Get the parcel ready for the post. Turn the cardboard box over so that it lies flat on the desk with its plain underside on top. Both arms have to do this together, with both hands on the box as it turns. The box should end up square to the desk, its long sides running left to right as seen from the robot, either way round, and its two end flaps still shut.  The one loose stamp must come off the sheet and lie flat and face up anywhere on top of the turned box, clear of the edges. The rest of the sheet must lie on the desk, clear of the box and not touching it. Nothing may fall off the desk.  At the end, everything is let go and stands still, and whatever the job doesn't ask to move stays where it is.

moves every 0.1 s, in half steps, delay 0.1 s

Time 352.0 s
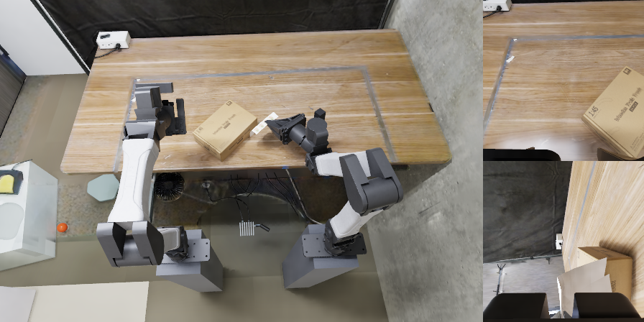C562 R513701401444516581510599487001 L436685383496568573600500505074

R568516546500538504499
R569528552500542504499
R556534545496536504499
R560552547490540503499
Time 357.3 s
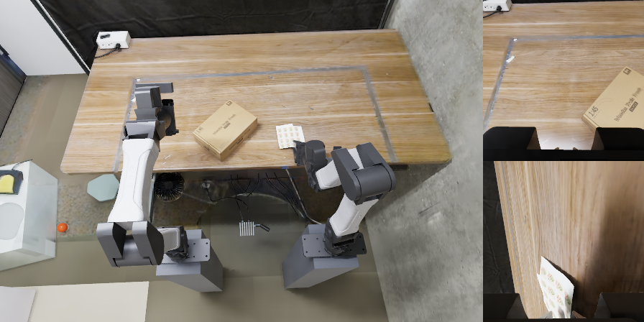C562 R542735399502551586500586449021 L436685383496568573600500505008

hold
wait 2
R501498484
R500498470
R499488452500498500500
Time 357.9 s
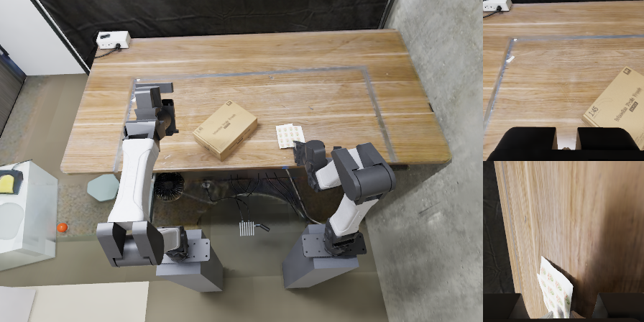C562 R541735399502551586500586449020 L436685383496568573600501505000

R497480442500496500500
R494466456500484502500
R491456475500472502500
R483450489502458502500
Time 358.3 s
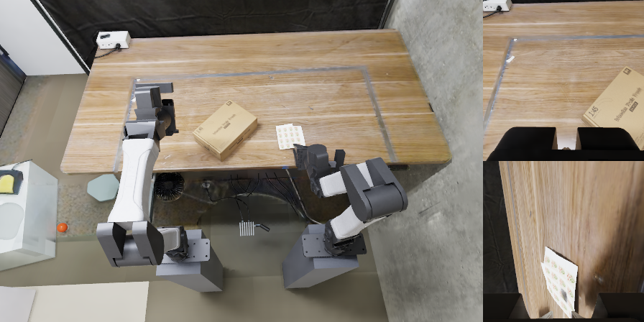C562 R541730392498551586502586449020 L436685383496568573600501505000

R478440503504448502500
R467436522510440505500
R462438532512436505500
R462456536508436504500 L516526495508514496500
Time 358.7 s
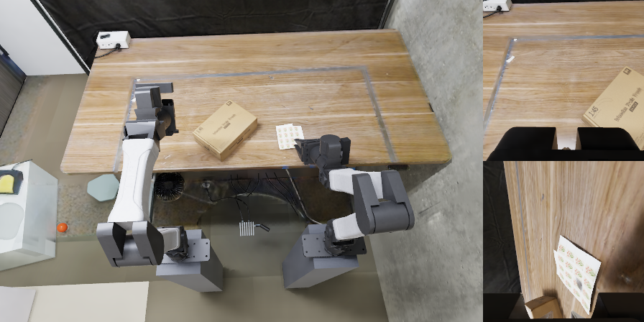C562 R540722395479550584510587451020 L436685383496568573600501505000

R464478534504436502500 L531550488516526493500
R471490516502452502500 L531560478508526494500
R473488519504452502500 L540580470502532492500
R475486527504450502500 L543584476509536490500
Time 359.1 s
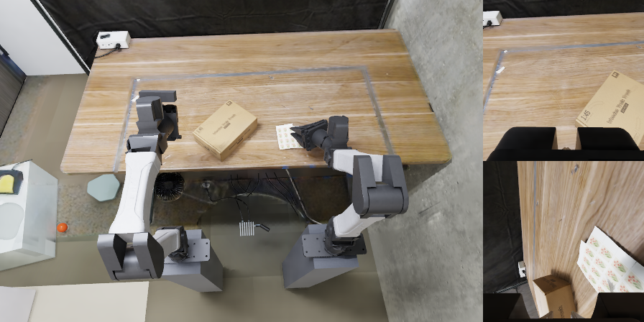C562 R535717402457547577520588457020 L440688383504559581600499496000

R485490525504462502500 L536574472504530492500
R482490527506458502500 L538580468504534492500
R476498529504454504500 L543580474511538491500
R482502527506462502500 L536574472504532492500
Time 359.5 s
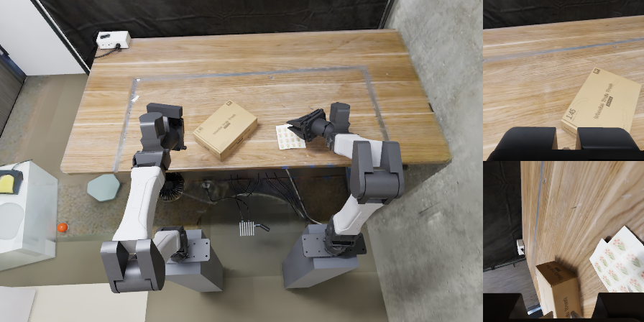C562 R532715407441546566527588462020 L445696382519550585598496480000

R477510527508460502500 L540584466502534492500
R468518530506456502500 L544584470513538491500
R475520527504466502500 L536574468506532492500
R471524524506462502500 L542586462502534492500
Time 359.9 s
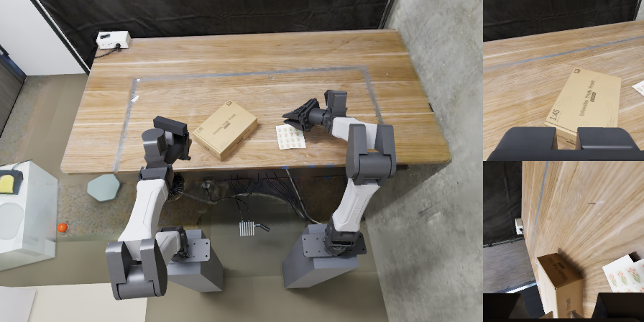C562 R528715414429544555532589469020 L450705380534540585593496464000

R462524530506454504500 L546584466511538491500
R467522526508462504500 L536578468502530492500
R463526524510458505500 L532592464492528494500
R458526528506454504500 L531582478500528494500
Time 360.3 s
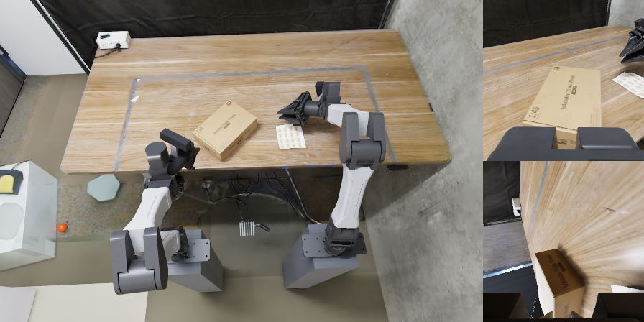C562 R524718419419543541535590475020 L456713378548531582586498450000

R448536537512448505500 L527586485500528492500
R444542529516450505500 L525594479492526492500
R453538515516460505500 L519576475488520493500
R460534506514468505500 L517558475490516495500
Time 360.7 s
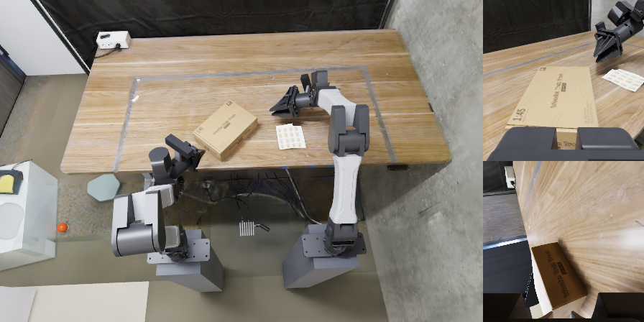C562 R517722425411542521539591482020 L459721381559524577580499440000

R468530502512474505500 L513546477494512496500
R470532500510478505500 L509546478494510496500
R472534496506482502500 L507548474490508495500
R474534495502484502500 L505542476490506497500
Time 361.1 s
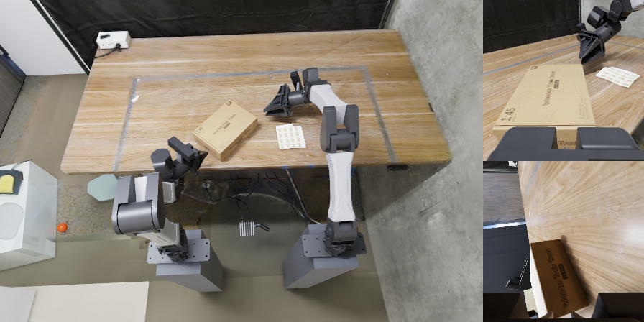C562 R512724426409539511539592492020 L461724381564522574576500435000

R478532495502486502500 L505536476490506497500
R480532497502488502500 L505534478492504498500
R482532495502488502500 L503534480492504498500
R480532495500490502500 L503536478492504498500
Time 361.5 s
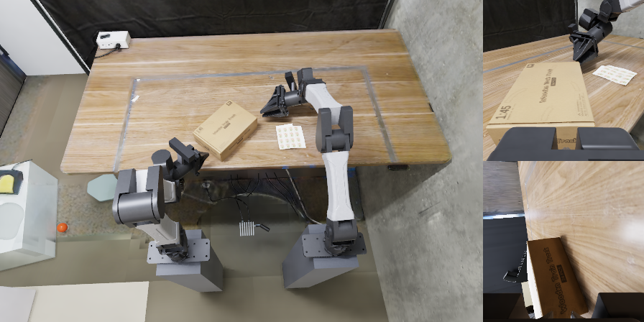C562 R509726426408539506539592496020 L461726381565521573574500433000

R484530495500492502500 L503534476490504497500
R488526493498494502500 L501530476490502497500
R494522494 L501526476490502497500
R496522494 L501526478490500497500
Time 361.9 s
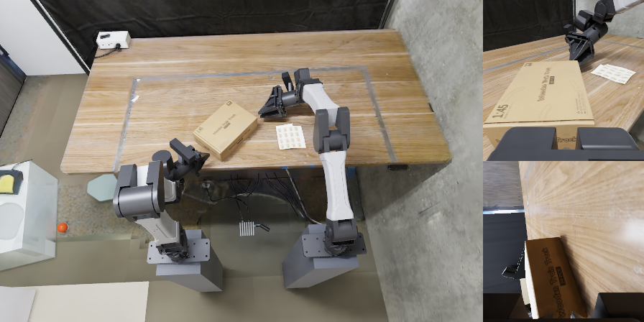C562 R507727426408538504538592498020 L462728381566521572573500432000

R496522494 L501526478490500497500
R496522494 L499526478490500499500
R496520496 L499520482492500500500
R496512496 L499510490
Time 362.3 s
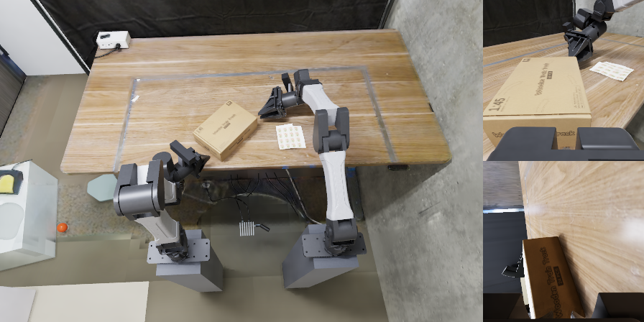C562 R507729426407538503538593497020 L462729380566522571573498432000

R496504498 L500508494
R498496500 L500506496
L500504498
hold
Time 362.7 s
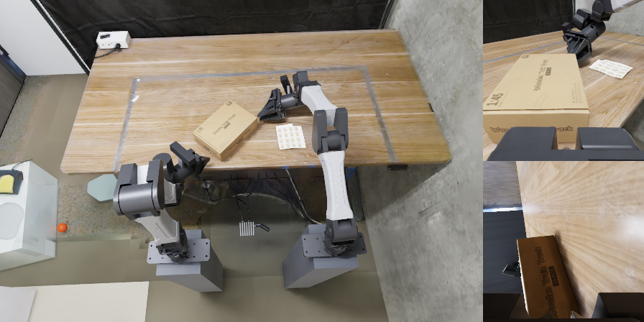C562 R507730425407538502538593497020 L462730379567523571573497432000

hold
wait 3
R486506499500500500480 L511508515
R470516498500500500480 L522518529
R462520494498500500493 L526514537
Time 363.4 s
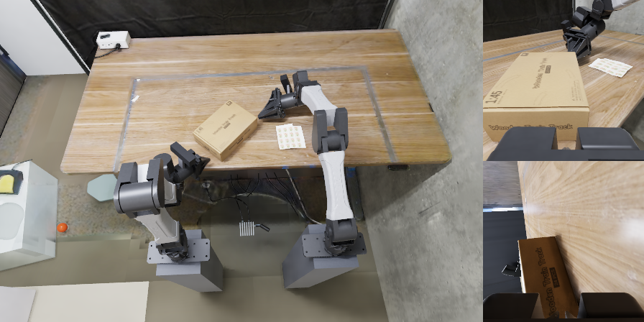C562 R506730426407537503537593500003 L462732379567524570573496432000

R463524482488500497500 L524500543
R469518474482500499500 L514482543508496498500
R473510473484498501500 L510476539510498499500
R478504469484496503500 L508474532510500499500
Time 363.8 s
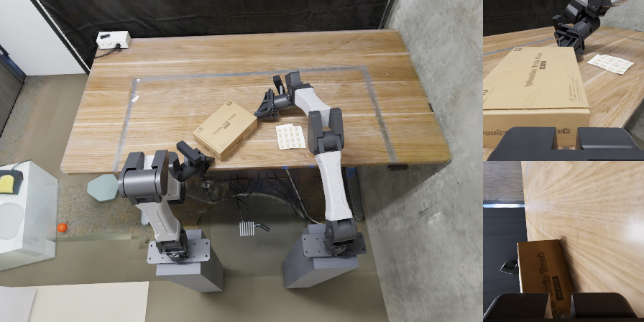C562 R500732425407536501536593502000 L465735381568525569572496431000

R474496467486494505500 L510470531512500499500
R476484463488494507500 L511462527512502501500
R478472459489494509500 L509456525514504501500
R485456443491498510500 L505440522518510503500
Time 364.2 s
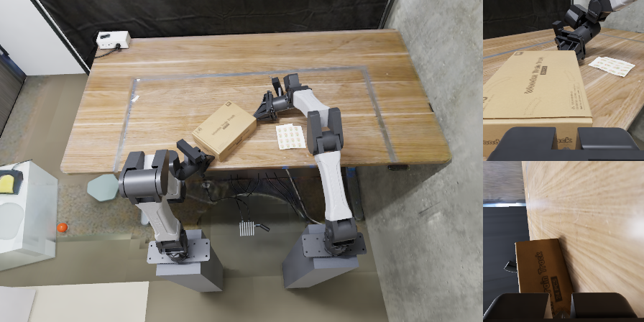C562 R499732424406534500534594500000 L465734382568524570572496431000

R490440431495500512500 L501426522522516505500
R499424414495504514500 L499410520530524506500
R503408406497508516500 L499394524538530506500
R508394396497512518500 L501384526544536504500
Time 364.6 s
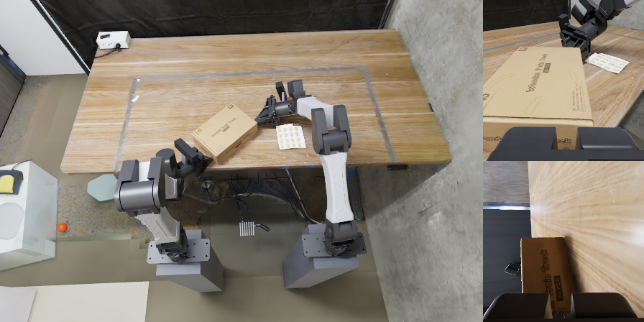C562 R501730418405532507532595504000 L464733379570528566570493429000

R506392388497514518500 L501380524548540505500
R504396382495514516500 L505380520548542503500
R501406380493514514500 L509384515546544501500
R496414384497514512500 L515384511546546499500
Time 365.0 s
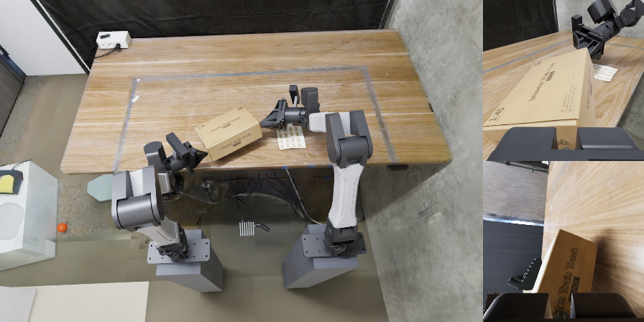C562 R506718407406525524528595511000 L460723381577521560561501421000

R494420386499514510500 L520386507544548496500
R490426397502512508500 L526392499540548494500
R487430407502512508500 L530396494536546494500
R482442425502508506500 L533410488528542494500
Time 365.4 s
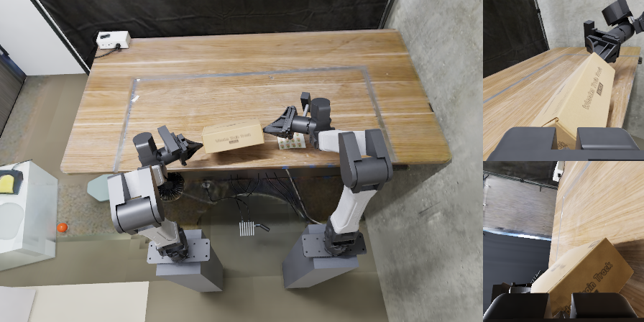C562 R509706394410521538528595513000 L458713384584513553552512415000

R480452435500506504500 L533420486522538493500
R478468455482500503500 L535430488502532492500
R478480465464494502500 L536434492484528491500
R477488481456492504500 L534436506482524493500
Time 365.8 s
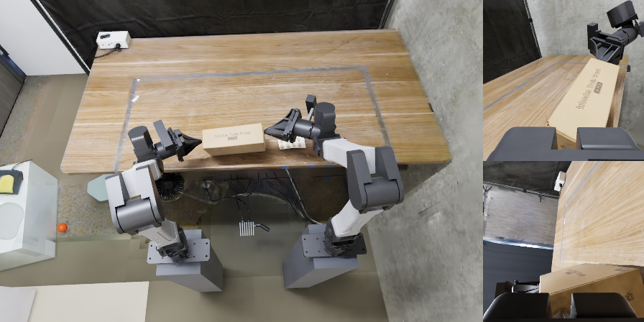C562 R510702389413524544530595507000 L458708384588511547547505412000

R474480495460490506500 L533440518488522495500
R475490513460490506500 L530462536488520499500
R477512519456492506500 L528490544480518499500
R478522527468492506500 L527506554490516499500
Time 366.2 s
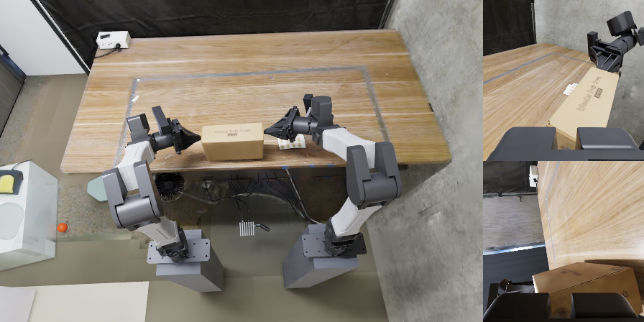C562 R509704391415537537532593482000 L457706386589519542545484412000

R480520535480494507500 L529508560500514500500
R480506543490492507500 L531496564506514498500
R478502545494492508500 L531500564502512498500
R478514545496492506500 L533510564502512498500
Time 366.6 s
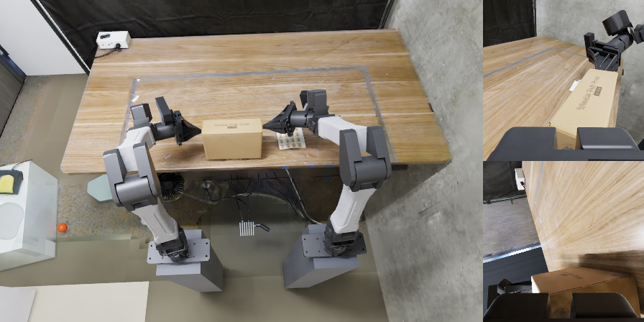C562 R509708401415540534531591473000 L456709396589521540543482412000

R476522545498494506500 L535516564502510498500
R476534543498494504500 L537526562500510498500
R474542539498492504500 L537536558498510498500
R476552535500492504500 L537544554500508498500
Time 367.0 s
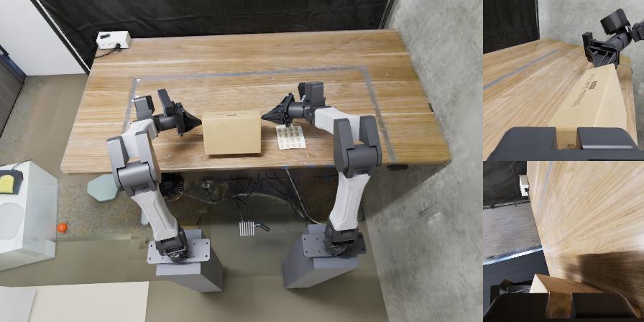C562 R508711412414538535530592475000 L456713407590520540542486411000

R476558531502492502500 L537550550502508498500
R477562521504492502500 L538554540500508498500
R477560517506492502500 L538554534502508498500
R479550509508492502500 L539542526504508498500
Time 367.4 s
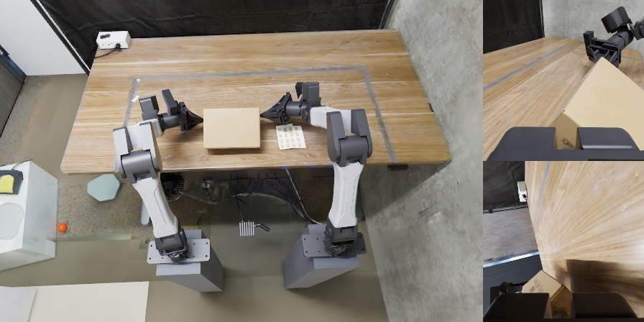C562 R508720420414537537530593478000 L455723416589519541544491410000

R482536507510494503500 L537530520506508496500
R486520501510496503500 L531516512506508498500
R490512499508498500500 L528510504502506498500
R498506498502500500500 L520504503502504498500
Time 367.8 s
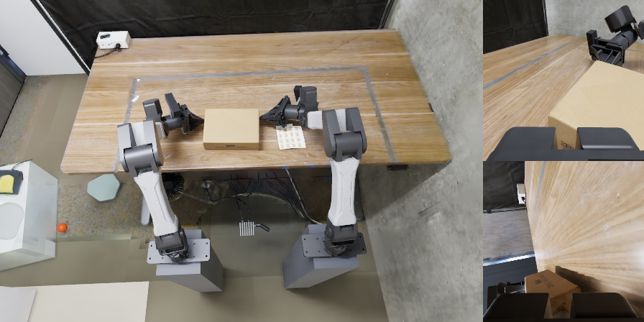C562 R507727423415535539530594483000 L455729420588519543545495411000

R504508500500502498500 L512504507502500500500
R514506501 L502502502
R524502503498504498500 L492502502496498500500
R522500503 L490500503
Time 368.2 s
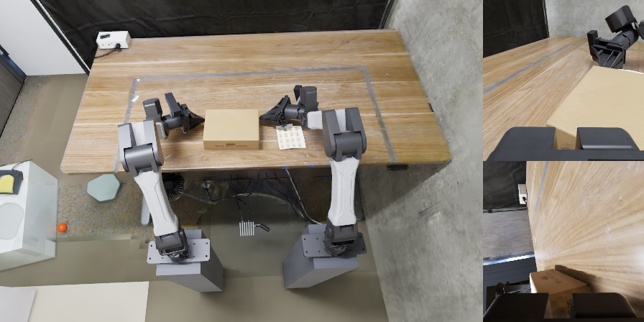C562 R508727423415535539531594484000 L455728421588518544545497411000

R528478504 L484478505
R536456504 L475454509
R530454508506502500500 L477448515510500503500
R521448511512502501500 L484442527520500505500
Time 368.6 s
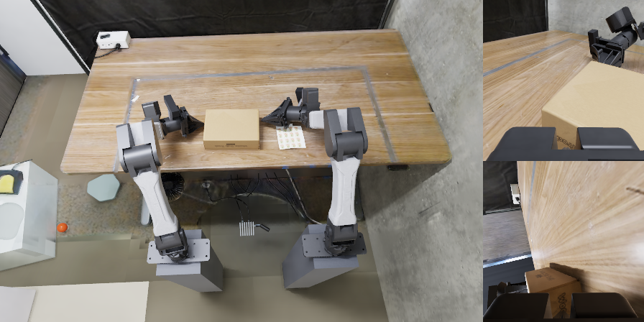C562 R510729422415538537532592478000 L453731418588521543546488412000

R511448511514502501500 L493446526520502505500
R508452506512502501500 L497450522516502505500
R508456506510502501500 L497450522516502505500
R508458506510502501500 L497450522516500505500
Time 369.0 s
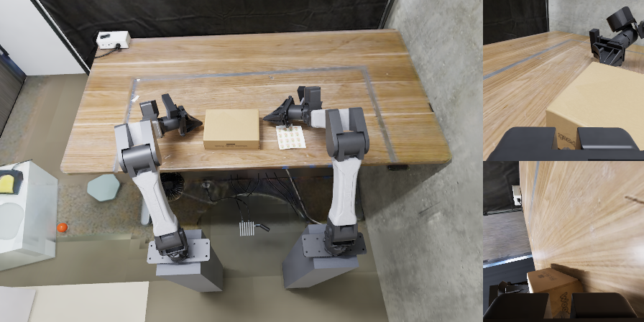C562 R511727423415537538532593480000 L452729418588520543545489412000

R508464506508502500500 L497456518514500505500
R508480504 L499470512510500503500
R506496500 L502488506
R502504498
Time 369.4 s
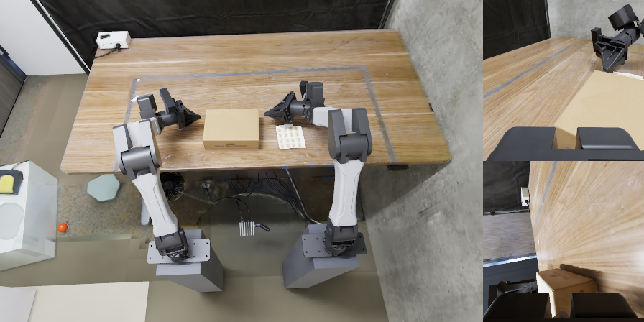C562 R512722424415535540531594484000 L451723421588519544546497411000

R500506498 L502506498
R498506498 L502506498
R498504498 L502506498
R500504498 L500506498
R500504498 L500508496
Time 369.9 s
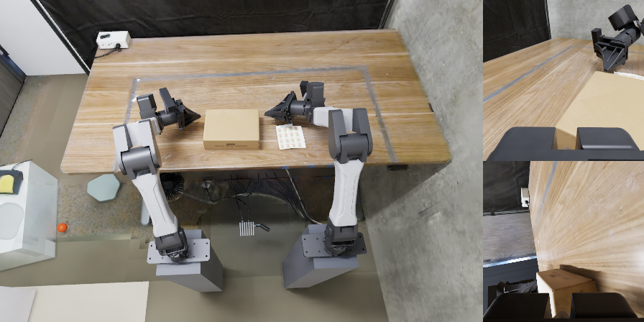C562 R512722424415535540531594484000 L451723421588519544546498411000

R500504498 L500506496
R500504498 L502506496
L500506496
L500506496
R527496491 L490480491492490502540
R555488485 L481452487488480505540
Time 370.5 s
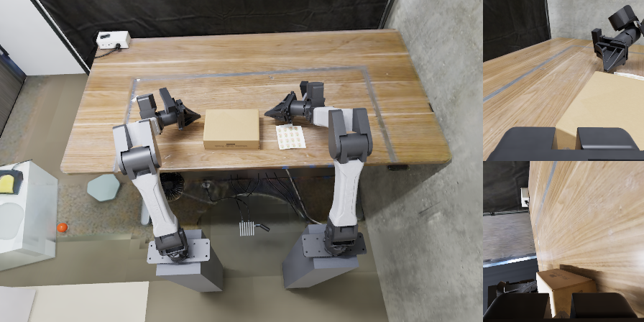C562 R513722423415536540531593483000 L451723421588519544546497411004

R555484487 L483450489488482505534
R563480479504498494500 L489452489489476509512
R562482465501494488500 L495474484485468511500
R552488469503492488500 L499492480481468509500
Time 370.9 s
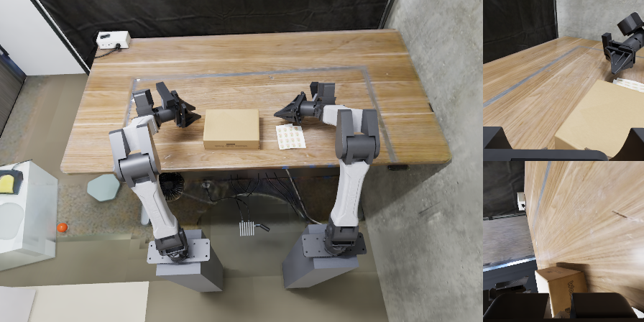C562 R522721421417539539532592477000 L450714419583523551553495416042

R561488475511492487500 L519496481479466509500
R567488476511492483500 L539500480475462511500
R557486485515492485500 L539504482477468509500
R550488493519492485500 L547504487481466509500
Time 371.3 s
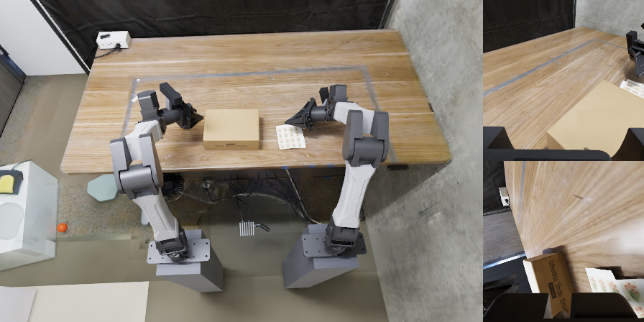C562 R532722413418547533538587470000 L454712415573532560565490425042

R545498490517492485500 L553508489481462509500
R545506484513492485500 L563514485477462509500
R549510485511494483500 L569510486479460511500
R553514485509494480500 L563510487479458511500
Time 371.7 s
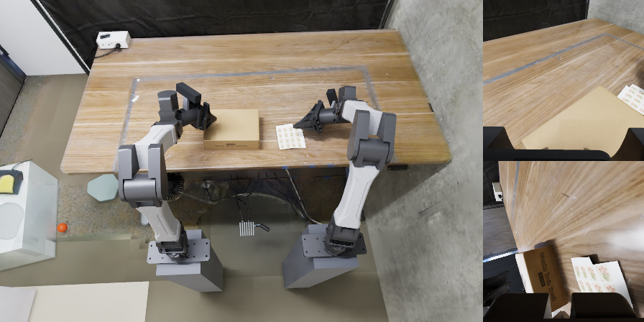C562 R539723408419551531543586472000 L466711413564540566575488435042

R553514487509494480500 L559512485479456511500
R538518500513496485500 L557514485477456511500
R524524509513498487500 L557512487479454513500
R510528509509498490500 L556500495483454511500
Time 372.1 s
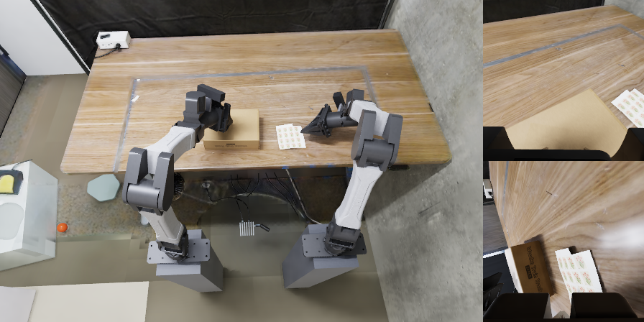C562 R546725405422555530549584475000 L480714408550552569585486448042

R506534502502500494500 L562482505491454512500
R502542498 L563478511491454512500
R502550494494500498500 L562492509489456511500
R501554490490500497500 L564506507487456511500
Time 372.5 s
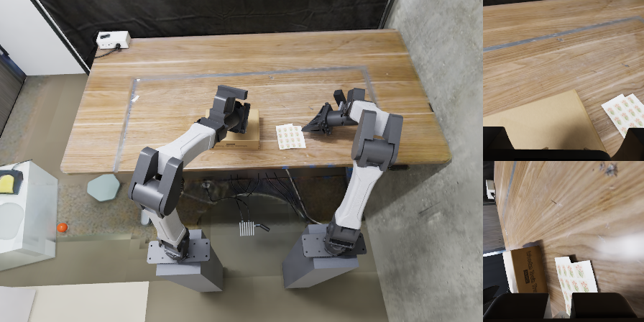C562 R547726407423554533551584481000 L494711405536560571592488464042

R501558490490500497500 L564512503485456511500
R501562490490500497500 L568510502487456511500
R501564488488500499500 L572512506492460508500
R499562486488502499500 L574516510496462508500
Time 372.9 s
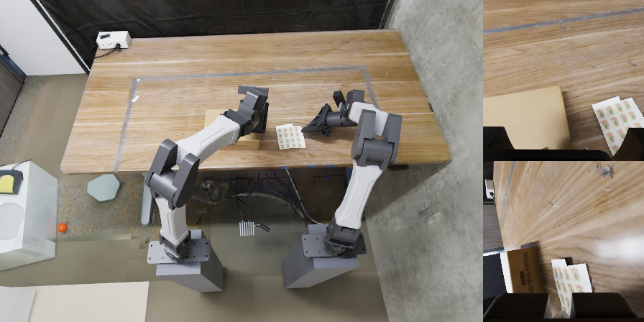C562 R547729408423554533551584482000 L506712402519570569598492481042

R499560486488502499500 L576526510494466508500
R499554486488502499500 L578534508494468508500
R499552488488502499500 L580538508496470506500
R499550488488502499500 L580540508498472504500
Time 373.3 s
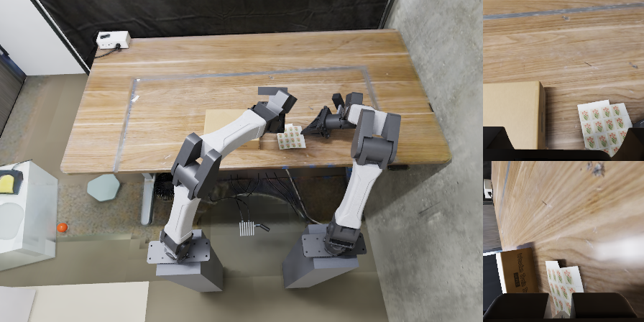C562 R547732408423554533551584483000 L519715402506574567600497495042

R499548486486502499500 L558532509500478502500
R501554484484502497500 L548536509500482502500
R503560482484502493500 L540538508500486504500
R505562482484502493500 L540542508500488504500
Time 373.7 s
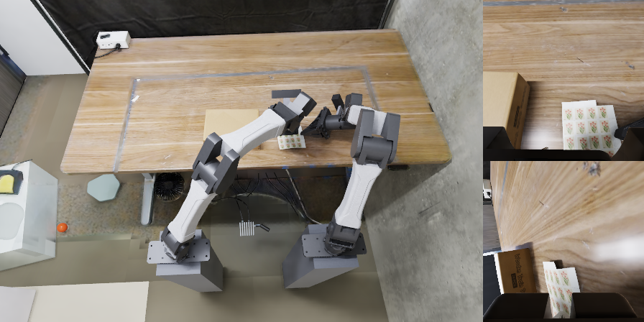C562 R547733408423555533552584482000 L529719402498576565600498505042

R505560482484502493500 L536544500498492504500
R503554484486502495500 L526544499498494504500
R501548484486502495500 L518540501
R501544484488500497500 L512536501
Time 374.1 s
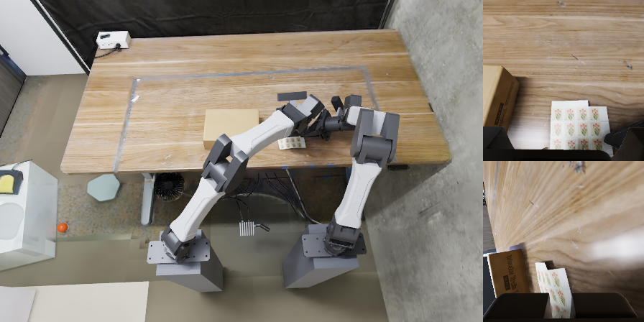C562 R548736407424557533553582480000 L533724403496576565600498509042

R501542484488500497500 L512536501
R501542486488500497500 L514538501
R499542486488502497500 L516538501
R499534486490502497500 L516538501
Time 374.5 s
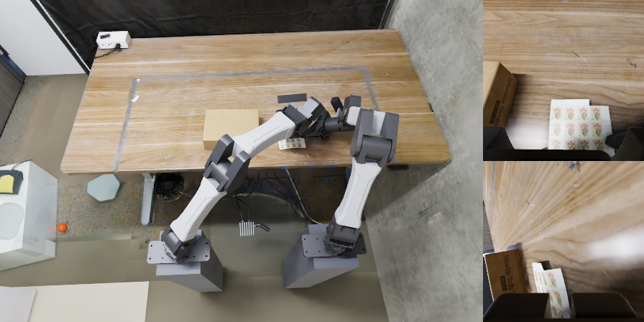C562 R548737407425557532554582479000 L534726403495576564599499510042

R501528488490502497500 L514532501
R501528488490502495500 L512526501
R503526490492502496500 L508524498
R503526490492500496500 L508524500
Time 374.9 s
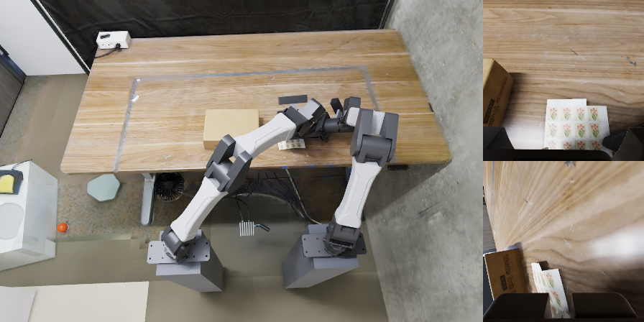C562 R547737407424556532552583479000 L535728403495576564599498510042

R503526490492500496500 L508524500
R502524492494500494500 L508524498
R504524492494502492500 L508520498
R504524492494502492500 L506510500
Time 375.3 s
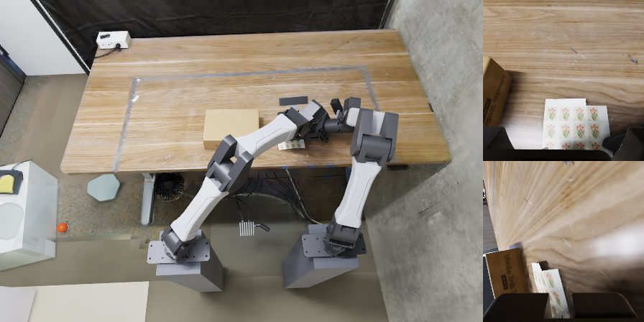C562 R547737406423555531551583479000 L535730402494576564600500510042

R506524492494502492500
R506524492494502492500 L500494502
R506524492494500492500 L498496502
R504524492494500492500
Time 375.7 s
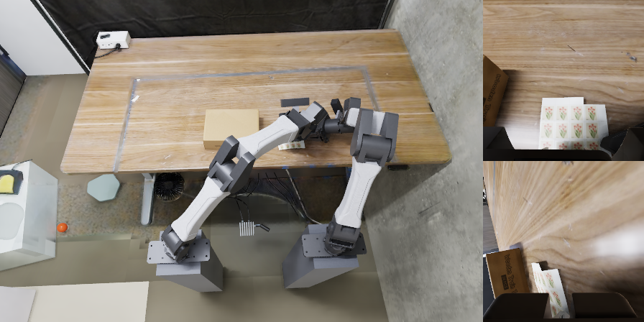C562 R547737406423555532551583478000 L536731403494576565600500510042

R506524492494500492500
R506524492494500492500
R506524492494500492500 L492508494500498500500
R504524492494500492500 L489516489500494500500
R504524492494500492500 L487526487
R506524492494500492500 L487526487
